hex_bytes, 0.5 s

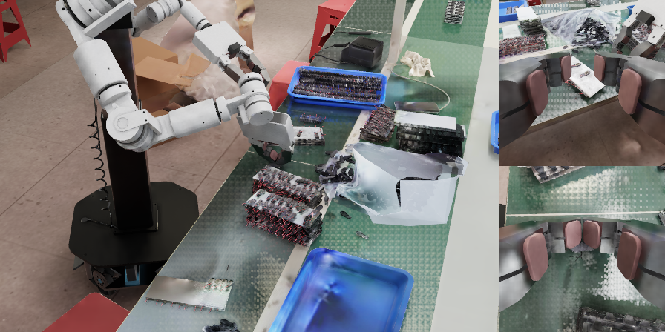R 93 1120 1683, 21 86 47, 91 0 -41, 12. L 40 960 1902, 67 46 -58, -67 4 -74, 44. Base. Camera 1131, 0 56 83, 100 0 0

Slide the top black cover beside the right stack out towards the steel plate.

7A97BC7CF9D37E34E3E298008008008008008008AB800800800
